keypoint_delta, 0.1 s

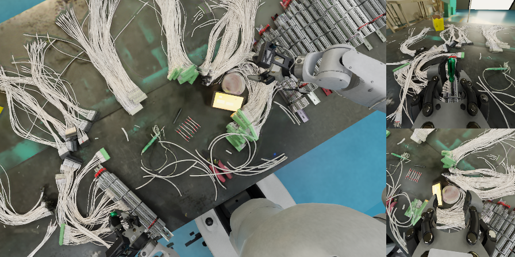R 201 690 273, -73 64 24, 31 0 95, 60. L -275 749 -233, -74 11 66, 67 1 75, 16. Camera 921, 0 100 9, 100 0 0

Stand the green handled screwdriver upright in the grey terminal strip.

R500500500498500496501500505 L500502500489500488510500512
